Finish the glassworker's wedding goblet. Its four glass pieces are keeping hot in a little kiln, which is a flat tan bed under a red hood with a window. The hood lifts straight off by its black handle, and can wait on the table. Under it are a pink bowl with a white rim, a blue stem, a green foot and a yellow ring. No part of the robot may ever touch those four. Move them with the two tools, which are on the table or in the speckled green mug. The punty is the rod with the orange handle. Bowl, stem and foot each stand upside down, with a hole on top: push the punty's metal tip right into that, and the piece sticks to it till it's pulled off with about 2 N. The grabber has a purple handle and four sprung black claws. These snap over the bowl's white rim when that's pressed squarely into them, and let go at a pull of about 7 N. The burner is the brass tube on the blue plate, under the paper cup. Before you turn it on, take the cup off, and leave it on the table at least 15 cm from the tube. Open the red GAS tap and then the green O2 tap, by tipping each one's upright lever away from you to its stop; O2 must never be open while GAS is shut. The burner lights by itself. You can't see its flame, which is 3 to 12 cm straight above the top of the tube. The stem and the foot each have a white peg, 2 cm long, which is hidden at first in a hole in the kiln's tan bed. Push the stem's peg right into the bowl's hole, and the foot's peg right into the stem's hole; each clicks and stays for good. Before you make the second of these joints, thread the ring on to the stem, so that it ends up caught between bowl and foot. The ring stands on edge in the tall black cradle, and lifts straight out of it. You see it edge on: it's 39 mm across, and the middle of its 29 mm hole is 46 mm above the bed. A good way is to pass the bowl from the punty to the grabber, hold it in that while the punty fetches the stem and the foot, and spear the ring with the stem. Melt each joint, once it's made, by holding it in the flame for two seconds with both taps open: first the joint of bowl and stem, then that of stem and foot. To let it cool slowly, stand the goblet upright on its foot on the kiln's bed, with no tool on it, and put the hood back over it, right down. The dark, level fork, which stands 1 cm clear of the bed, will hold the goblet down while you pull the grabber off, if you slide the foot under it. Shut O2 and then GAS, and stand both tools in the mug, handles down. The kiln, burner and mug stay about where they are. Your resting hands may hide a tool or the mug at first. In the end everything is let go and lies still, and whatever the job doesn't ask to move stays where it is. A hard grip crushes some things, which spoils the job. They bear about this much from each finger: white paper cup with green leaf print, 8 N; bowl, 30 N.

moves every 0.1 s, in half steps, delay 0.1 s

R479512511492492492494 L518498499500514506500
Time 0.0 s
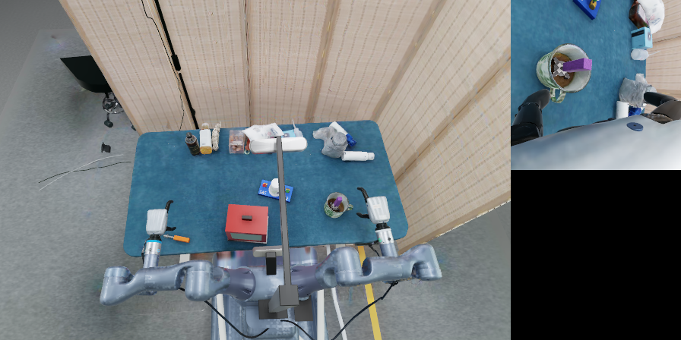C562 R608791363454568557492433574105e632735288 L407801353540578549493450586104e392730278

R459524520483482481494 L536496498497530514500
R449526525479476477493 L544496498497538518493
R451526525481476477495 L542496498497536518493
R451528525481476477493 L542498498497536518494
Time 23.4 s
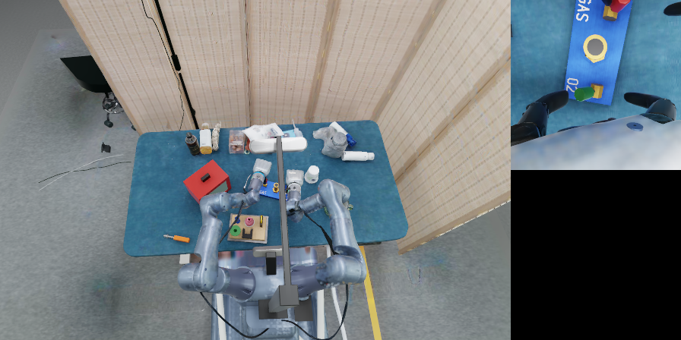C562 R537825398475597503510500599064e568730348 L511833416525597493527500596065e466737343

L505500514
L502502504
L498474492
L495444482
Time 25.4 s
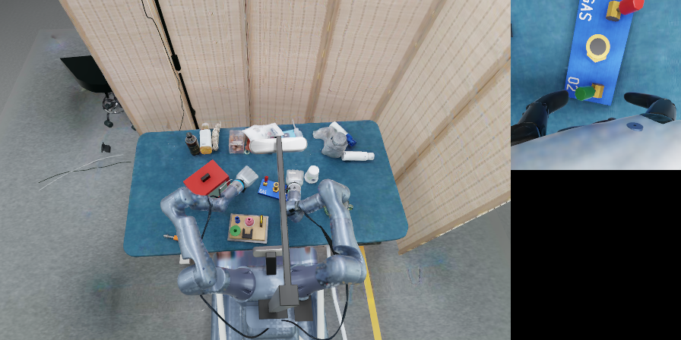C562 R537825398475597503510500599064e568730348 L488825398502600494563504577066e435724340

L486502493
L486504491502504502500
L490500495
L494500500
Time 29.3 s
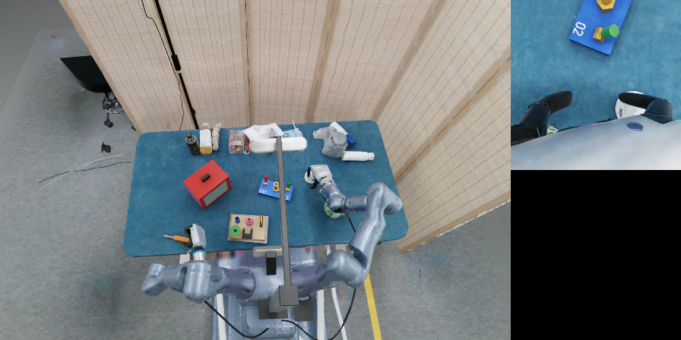C562 R565818400461592494489502599052e606719335 L414836338431571516521499598059e409771287

R559480453496488502495 L492504494
R551480449496490502500
R551478449498494498500
R549478445
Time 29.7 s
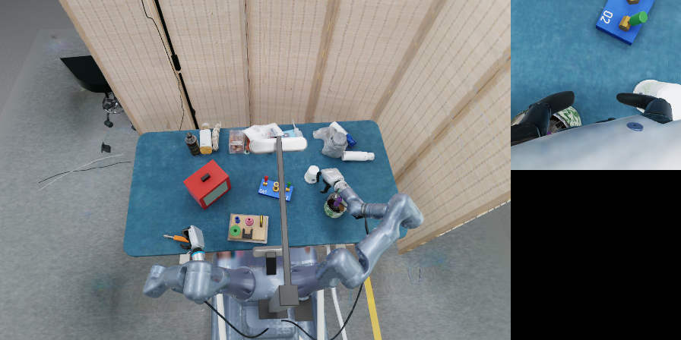C562 R575814391459590489481503598048e618715323 L412837337430570513519500598059e410772285

R545478446500498496500
R551482453503500488500
R550486463505504484500
R544488472505506486500
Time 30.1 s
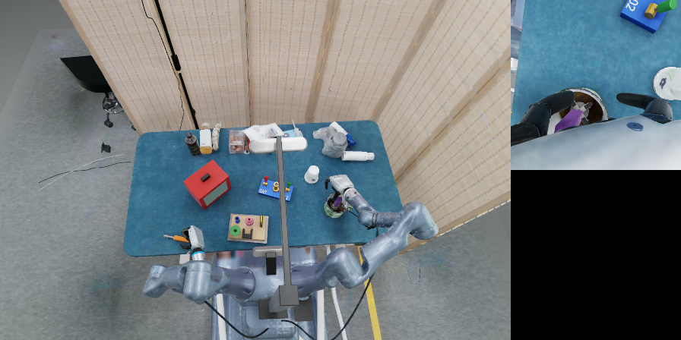C562 R584810381464593489480504598048e622709314 L412837337430570513519500598059e410772285

R537490476503506488500
R523494487502504494500
R520496493502504494500
R522498495505504490500
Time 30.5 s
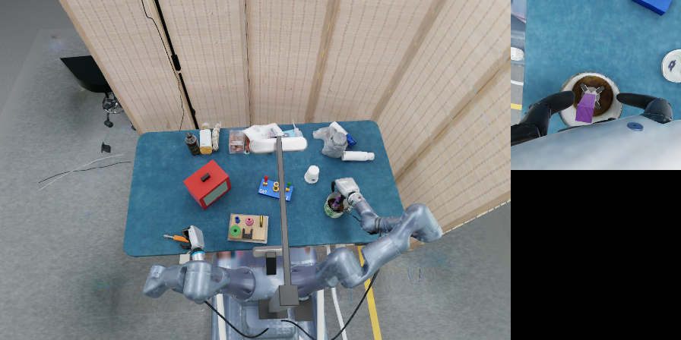C562 R589809377470595492483503599048e622706311 L412837337430570513519500598059e410772285

R522498495505506490500
R518498497504504492500
R514498497502504494500
R514498495502504494500
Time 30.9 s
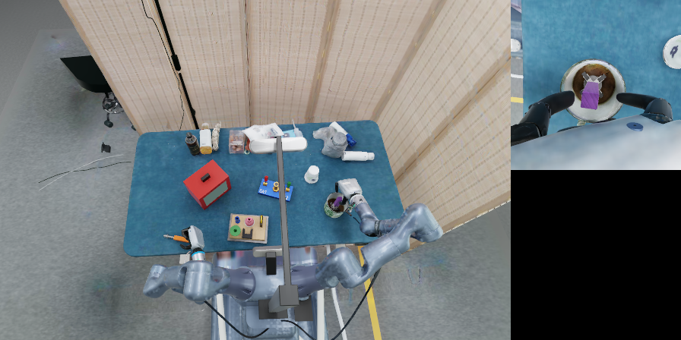C562 R593809376476597496486501599048e622705311 L412837337430570513519500598059e410772285

R514498495502504492500
R514498497502502492500
R506500500
hold
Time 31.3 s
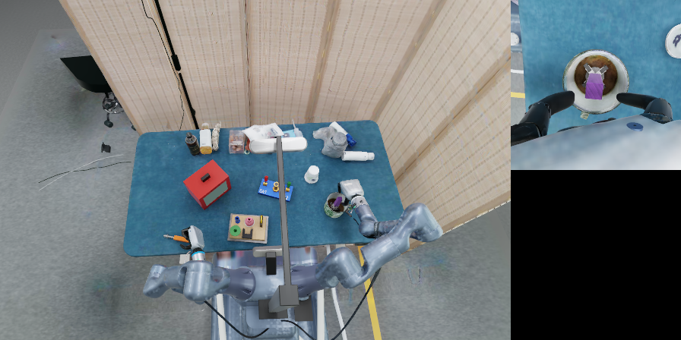C562 R596808375480598498488500599048e622706311 L412837337430570513519500598059e410772285

hold
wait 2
R500514500 L498514502
R500524500 L494524502
R498526498 L496526502
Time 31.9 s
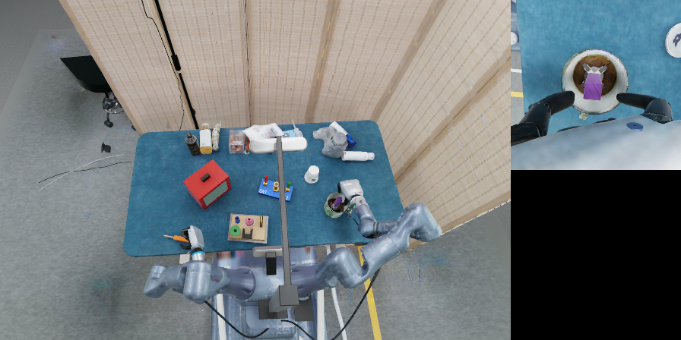C562 R596810375481598498488500599048e622707312 L412839337430570513518499598059e411773285

R500522498502498500500 L498522502
R500516498 L500514500
R500514496 L500512500
R500512498 L500514500
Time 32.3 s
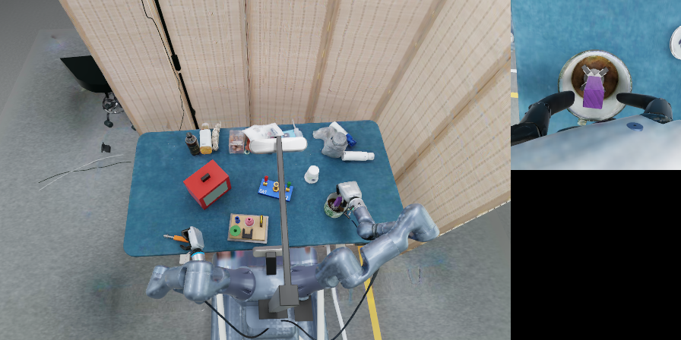C562 R595814375480598499487499599047e623712313 L411843337429570513518500598059e412774285

R500514498 L500516500
R502516500 L500516500
R500514498 L500514500
R500506498500500500460 L500508500500502500460
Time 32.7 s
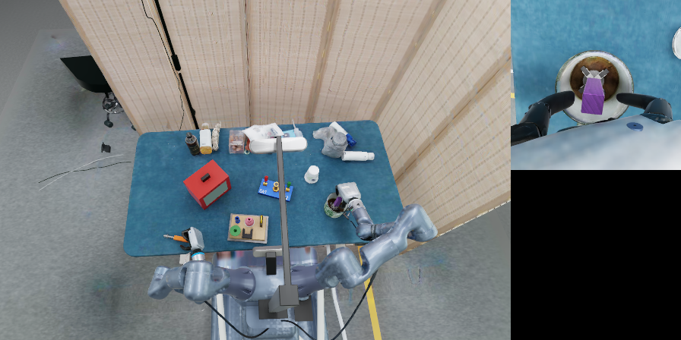C562 R595816375480598499487499599047e623714314 L411845337430570513518500598059e413775284

R502502498500500500460 L502502500500502500460
R502500500500500500486 L502500500500502500474
R502500500500500500486 L504500500500500500487
R502500500500500500486 L502500500500500500487
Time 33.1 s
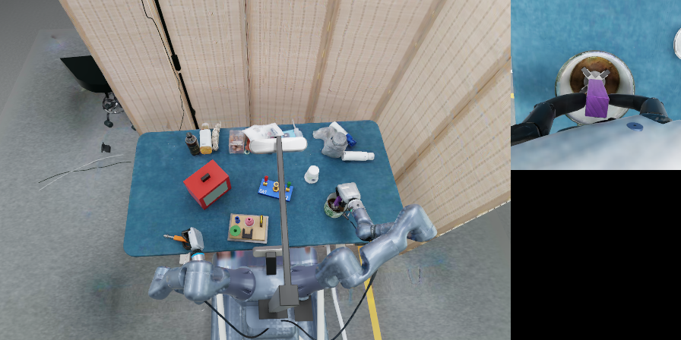C562 R595817375480598499487499599019e623714313 L410846337429569514519500598019e413775284

L502500502500500500487
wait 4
R500466500 L502466502
R500430500 L502432502500502498490
R500416504 L503438516503510488490
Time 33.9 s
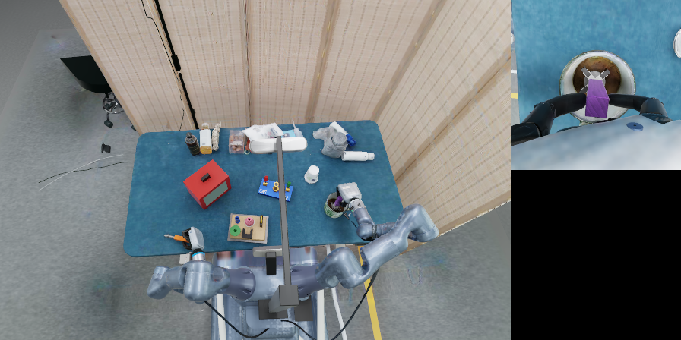C562 R595813375480598498487499599019e623711312 L411842337430570513519500598019e412773285

R500422504 L507462526501516478490
R500446502 L507478522501514484490
R498452496497502510490 L509482525501516482490
R495452486493504522490 L518486529499522474490
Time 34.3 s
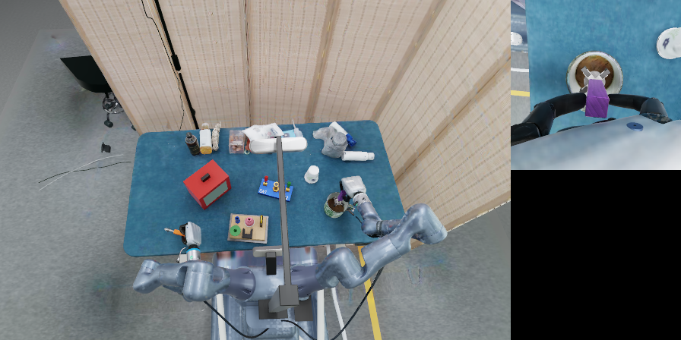C562 R595799375478598498488499599019e619697307 L413834341441579520527496596019e403763289

R499466482490506528490 L516478535499524474490
R501488480490506530490 L520480533497524474490
R499502478488506531490 L522480531495524474490
R497502478486506531490 L525482527493524476490
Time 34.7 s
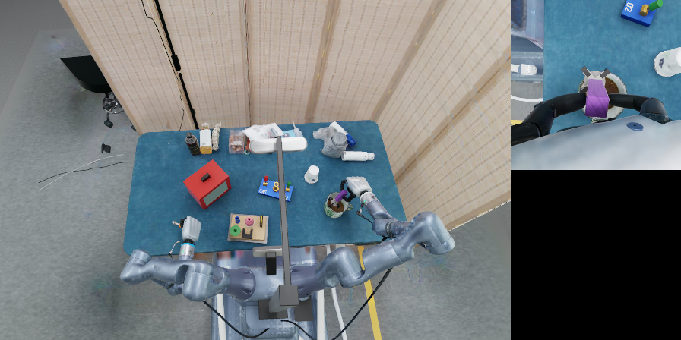C562 R593793372455589494494503600019e618691299 L418831348464589526540489591019e398750295

R495506480484506529490 L529480526491524475490
R493508480484506529490 L531480524489524475490
R491512479484506529490 L533480522487524477490
R489514479482506529490 L537480518485524479490
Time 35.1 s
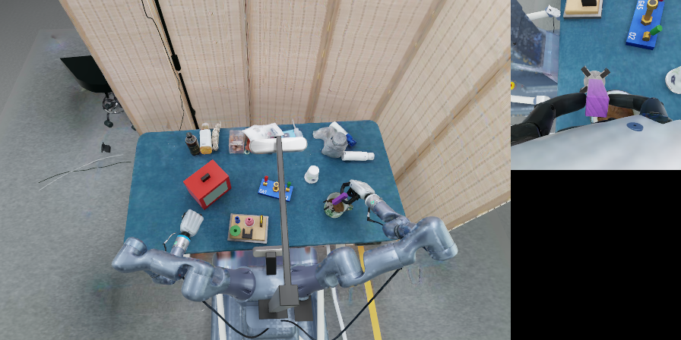C562 R591793368433574489499514599019e620693297 L425827353488597523551486585019e397737302

R485514481480508529490 L543480516483522479490
R481514483481506527490 L545478514481520479490
R479514483480508529490 L549476515479518481490
R477514481480508529490 L553476515479518481490
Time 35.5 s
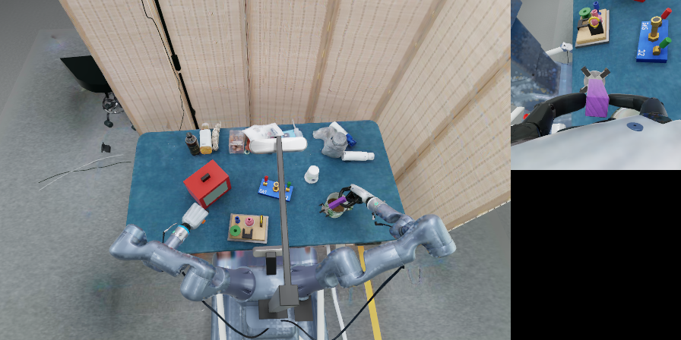C562 R589796364417555486503529596019e621696299 L435823355509599510560487579019e400725310

R475512481481508527490 L559474513477516479490
R475510481481508527490 L559472513477514481490
R483508487487504515490 L535480512489510489490
R485508487489504513490 L535480514491508489490
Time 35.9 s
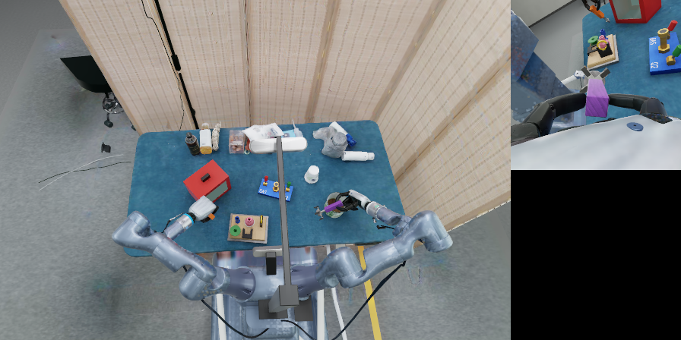C562 R585798360407535486503543590019e622700303 L448817358525596492566489574019e405716317

R481504487487510521490 L549474515485506483490
R483506485487508519490 L549470519489508485490
R483504485487506519490 L547470517489508487490
R481504485487506519490 L553466515487508487490
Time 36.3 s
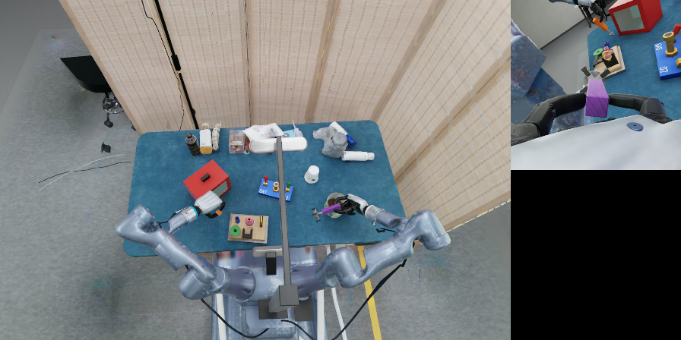C562 R583799358403523490503551586019e623702305 L456813360535592481567489573019e409712321

R481506483487506519490 L557462517489508485490
R481504485487508521490 L557462511487508487490
R483506485487508521490 L558462505486508491490
R483506485487508521490 L560460503486508491490
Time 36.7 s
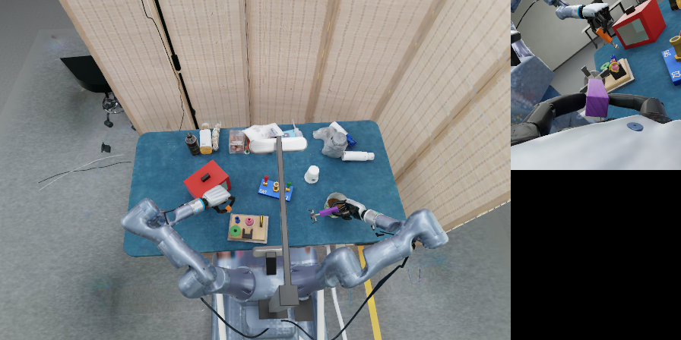C562 R580800355400508495501560580019e624706306 L468805362544585469569490571019e414707324

R485506485487508521490 L558460493484506491490
R485506485487508523490 L557462487484506495490
R485508485489508523490 L559462483482506495490
R489506489493504514490 L534476492490504497490
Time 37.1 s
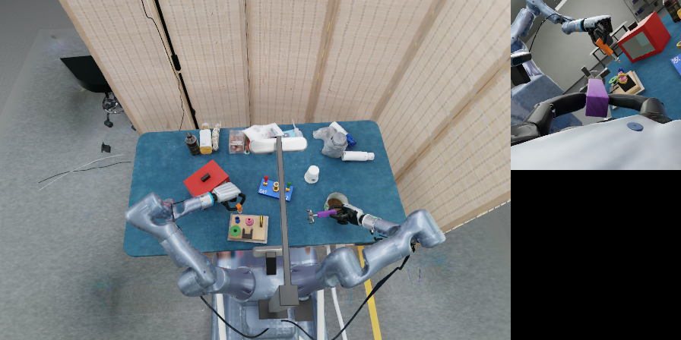C562 R577801353400492502496567574019e625711308 L481797360547577457571495570019e420701326

R488508491489504517490 L531498490492504500490
R488508493487508523490 L537512484486502499490
R486510491489506519490 L535508486488502497490
R488512493487508523490 L514504495
